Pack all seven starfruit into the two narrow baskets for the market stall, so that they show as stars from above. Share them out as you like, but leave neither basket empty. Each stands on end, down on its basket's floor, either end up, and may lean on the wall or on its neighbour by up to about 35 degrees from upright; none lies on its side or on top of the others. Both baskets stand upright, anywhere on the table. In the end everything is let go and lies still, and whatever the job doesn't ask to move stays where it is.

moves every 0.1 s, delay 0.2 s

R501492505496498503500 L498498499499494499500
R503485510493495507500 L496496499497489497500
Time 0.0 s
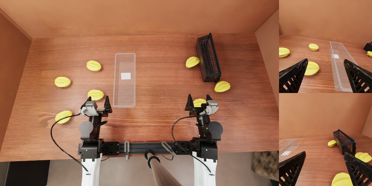C571 R573679305497507600599511502092 L449681304504511599599485498092

R506466525487491512500 L477501494494472494500
R505448537485486517500 L456503490493455491500
R507441551482481521500 L438499485495440489500
R510443556481478524500 L426497481497430489500
R520456559484479527494 L422497477499426489500
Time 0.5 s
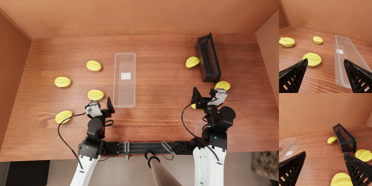C571 R580671316489532594596528501092 L445691302479529593595485526092

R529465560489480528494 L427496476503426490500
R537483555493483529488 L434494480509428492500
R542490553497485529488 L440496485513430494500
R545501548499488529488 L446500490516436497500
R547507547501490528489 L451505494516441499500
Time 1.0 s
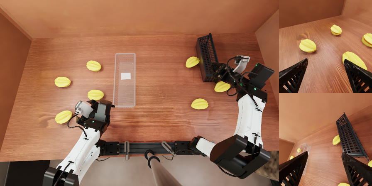C571 R597667341458547577575566501076 L417701289418549529535504594092

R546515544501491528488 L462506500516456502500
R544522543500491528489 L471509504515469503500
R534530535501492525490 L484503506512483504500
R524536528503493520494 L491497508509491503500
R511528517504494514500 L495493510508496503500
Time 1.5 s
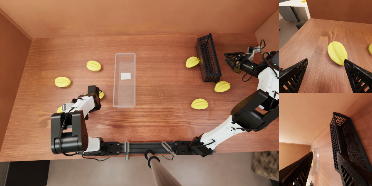C571 R617681360437535569543590495055 L402708284415549482479499598092

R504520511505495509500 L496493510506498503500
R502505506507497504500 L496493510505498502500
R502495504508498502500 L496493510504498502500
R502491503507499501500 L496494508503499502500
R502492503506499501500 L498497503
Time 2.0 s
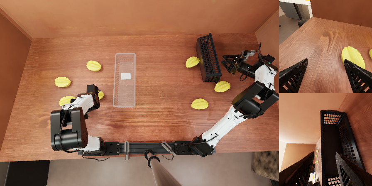C571 R618693363430528565531595494053 L402707286415549482476493597092

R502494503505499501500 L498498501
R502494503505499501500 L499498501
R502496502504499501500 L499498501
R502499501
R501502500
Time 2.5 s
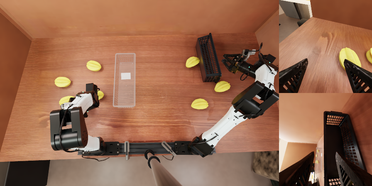C571 R619690364429524566531595499053 L401706286415549482475492597092

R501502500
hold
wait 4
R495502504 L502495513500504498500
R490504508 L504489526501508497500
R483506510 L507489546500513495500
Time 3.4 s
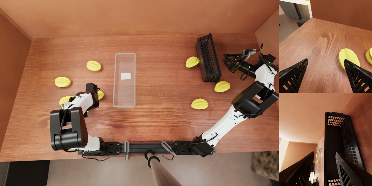C571 R619691364429523566531595501053 L401705287414548483475491597092

R475506510495501504500 L510493558499517493500
R468500513494500504500 L507503550498515493500
R466493514494500504500 L504513533495512493500
R470488514495501502500 L503514514493509495500
R473487512495502502500 L504510507494506496500
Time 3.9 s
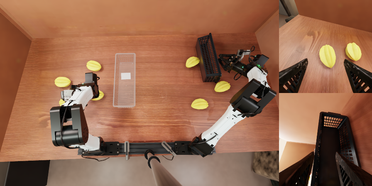C571 R614698370429522567532595503053 L401703306414552497489487598092

R481488507495502502500 L504505503496504497500
R487488502495502502500 L504504502497503497500
R492486500497502500494 L503503502498503497500
R494485500499501499494 L503503502498503497500
R494484500500501498488 L503502502
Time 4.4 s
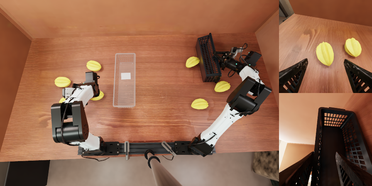C571 R609699373429522567528596498050 L402705307415553498492491599092

R494485500500501497488 L502501502
R494487500500501497488
R495492500500500498488
R497498500500500500488
R499502500500500500488
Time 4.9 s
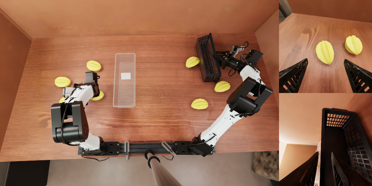C571 R608694374430524567531595499028 L402705307417555498494493600092

R504492507500500500488
R508480515500500500490
R510459520505499497492
R510448520510499494494
R506440513513499492495
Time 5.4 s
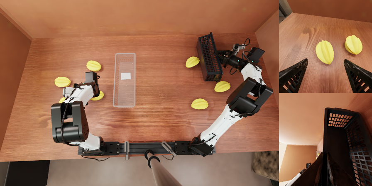C571 R610687376431525568532595498010 L402705307417555498494493600092

R504430507516500490495
R510435486508509482504
R518438466502519475500
R527465451493527470500
R536497446485533469500
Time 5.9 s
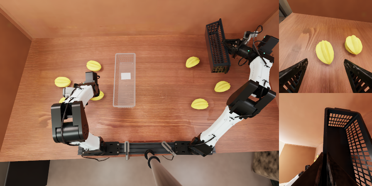C571 R611667375439529574545589502010 L402705307417555498494493600092

R546532444476537472500
R550552444471540474500
R550555443470541474500
R550548440470541473500
R551541438471542472500
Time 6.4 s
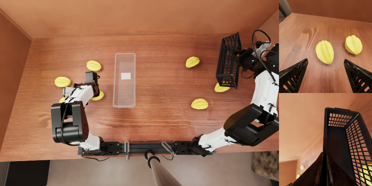C571 R620672351487564576565563458010 L402705307417555499494493600092

R549538436471542472500
R546539435471542472500
R546538434472543471500
R545534436473541472500
R542530437475540473500
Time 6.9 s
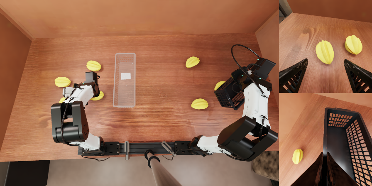C571 R633689327540582541548519414010 L402705307417555499494493600092

R535524451480532477500
R527526462483525482500
R517519476488516488500
R511511485492509492500
R508505492495505495500
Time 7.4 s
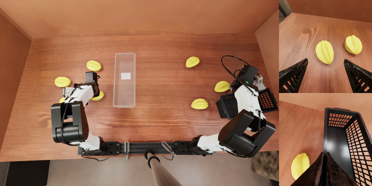C571 R642699310567574504516490402010 L402705307417555499494493600092

R506505495496504496500
R505506496496503497500
R505506496496503498500
R504506496496502499500
R503504498497501499500
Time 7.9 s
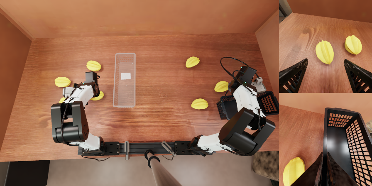C571 R644699309570572500512488402010 L402705307417555499494493600092

R502501499
hold
hold
hold
hold
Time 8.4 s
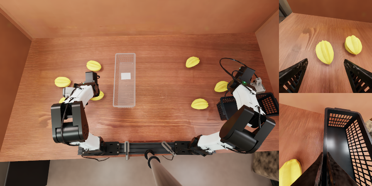C571 R644700308570571497511485402010 L402705307417555499494493600092

R500506501 L493508499499497500500
R500513501 L485515498497495500500
R499519500 L479524496494493499500
R497524496 L476533491489493498500
R497523496 L479532491489494498500
R498521496 L482528493490495498500
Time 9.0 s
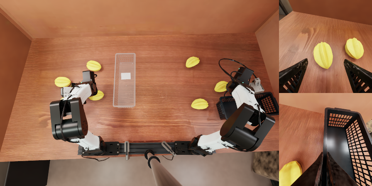C571 R645704309571570498511486402010 L397709308417555493487493599092

R498514497 L489519494492497498500
R498508496 L494514495494499498500
R497506496499500502527 L498510495495500499500
R497506496499500502527 L499510495495500499500
R497506496499499502514 L499510494495500499494
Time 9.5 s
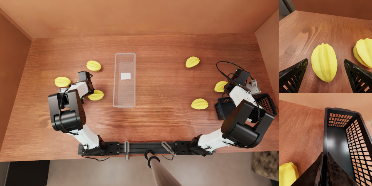C571 R645708309571570498511486402022 L393713308418555487483497598092

R497506496 L499510494495500499494
R498505498 L499509495495500499488
R499502500 L500506496497500499488
R490492501 L500503498498500499488
R481483501 L500501499499500500488
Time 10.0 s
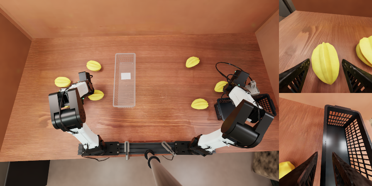C571 R644709308571570497511485402036 L392716307418556485483501599076

R475465502 L502488499496505499488
R477446507506500497500 L503475499493510499488
R466444506512498494511 L515467501487520498488
R453450503517496491511 L527463501482530497488
R437469492516494492517 L539470498475537497488
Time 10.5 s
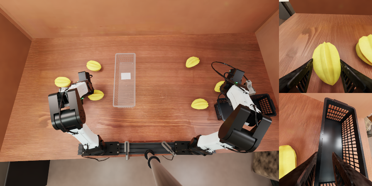C571 R633701306568573496516481403042 L392711308417555489490505599062

R430487483513494494512 L544477497470541496494
R430496481513495495517 L545481497468543497494
R431497482515496495512 L545483497468543497494
R433499483518497495517 L546484497469544497504
R434501485520498495512 L547486497469544497500
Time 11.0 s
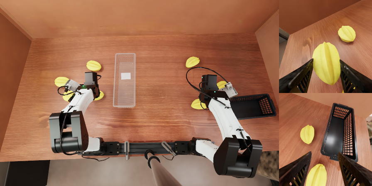C571 R602696302571568518533490406070 L408698309419558512538536585062

R442508488521500496514 L547487496469544497500
R450515491522502498509 L547488497470544497500
R472519495518504499505 L548485501472545497500
R489518498515505500500 L550480505475545496500
R500509501511504500500 L551477508477545495500
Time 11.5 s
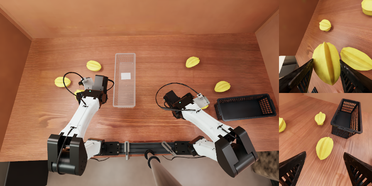C571 R577703296572560534543500410090 L425693308432568527573560532062

R501501501507502499500 L551477507477545495500
R501496502505501499500 L552478505477546495500
R500496502504500499500 L553479504477546495500
R500496502503500499500 L553480503477547495500
R500497501503499499500 L554482503476547495500
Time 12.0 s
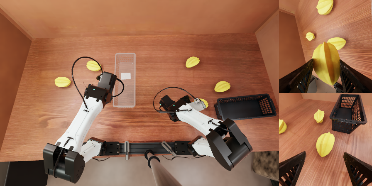C571 R577706296573559536539507408091 L443684309452581534575558468062

R500497501 L554486501475547495500
R500498501 L554487500475547494500
R500498501 L553489499476548494500
R499498501 L553491499476548493500
L549496497478546493500
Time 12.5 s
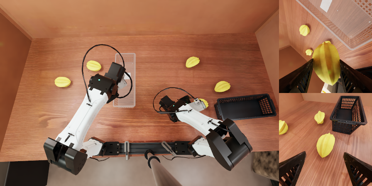C571 R577706296573557537540508409091 L460677311471592525543536417062

L546501497480543493500
L535509495484534494500
L525514494487526494500
L517510493492517494500
L512505492494510495500
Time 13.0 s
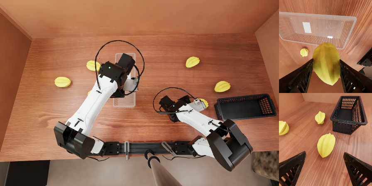C571 R577705296573557538540509409091 L472679312482598513500513401062

L510503493496505495500
L510503493497503495500
L509503493497502496500
L509503493497502496500
L507502494498501497500
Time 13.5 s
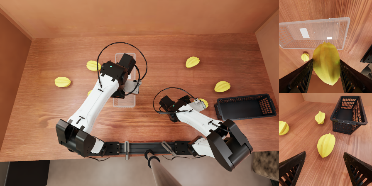C571 R577705296573557538540509409091 L474679311485598511492510401062

L505502495498501498500
L502502497
L500502498
L499501498
L499501498
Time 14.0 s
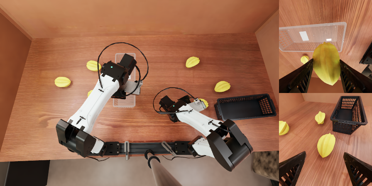C571 R577705296573557538540509409091 L476680310488599509492508401062

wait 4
R507508503498502499500 L498513500498500501500
R514516507496503498500 L497525501496500503500
R523523507492504495500 L496541502493500505500
R530528503486504492500 L495550503490500506500
R529525501486503491500 L493552502488500507500
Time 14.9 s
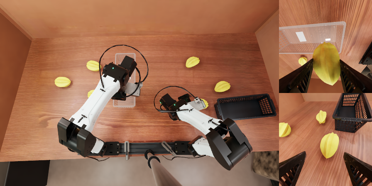C571 R578709300572558538537514408091 L475686309486599505491504400062

R526522500486502491500 L493548502488500507500
R518514497489500493500 L492540503489499507500
R512508495491499494500 L492534503490499506500
R508504495494499495500 L493526503492499505500
R508503495495500496500 L494520504494499504500
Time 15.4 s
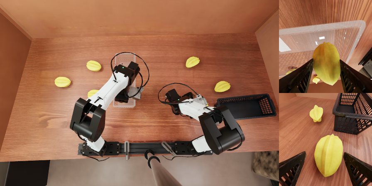C571 R585716302576557529534503406091 L474706308477596487491485402062

R508504495495500497494 L495512506497499502500
R507504495496500497494 L497505508
R506503496496500497488 L497502508
R503502497498500498488 L497502509
R502500499499501499488 L497502509
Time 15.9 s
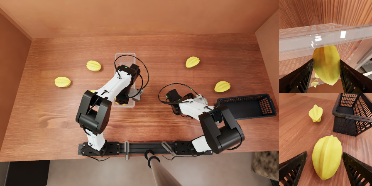C571 R586716301578557528535499406081 L473710307474595481492479403062

R501500499500501500488 L497502509
R500486500502503502488 L498502508501499501514
R500472500504505504488 L499502506501500500513
R497449505511508508488 L500501504501500500507
R493432513518511512488 L501496503
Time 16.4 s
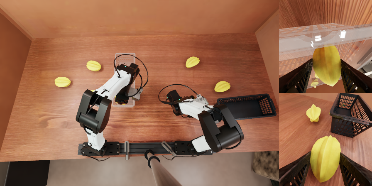C571 R589714298580556523533491406063 L473712308474595480493477403074

R498424513522515516488 L505483505507501498504
R503423511524519518494 L509471507512502495500
R523435507528524522494 L511460508518495493506
R539447505531527525494 L512452509523487492500
R555465500530528527504 L510461505524473493500
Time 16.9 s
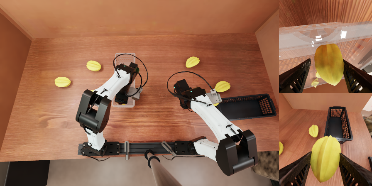C571 R592685301576562519512515402062 L473707310477596487493485401079

R560476502529524527500 L508471502523461494500
R562488503527521526500 L504481497521450495500
R561493505527518526500 L500487492520444495500
R561495509529517526500 L497489493521441494500
R562496514530516526500 L494489495522439493500
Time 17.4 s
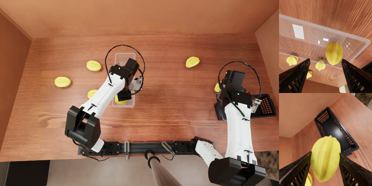C571 R623677297563576513457549424062 L477695315484598510534515407081

R563496517533517525500 L487489502523438493500
R564493519535518523500 L482491508523438493500
R559491520535519521500 L474493518523438493500
R555490520534518519500 L467494524524438492500
R540492520529514514500 L455496537524438493500
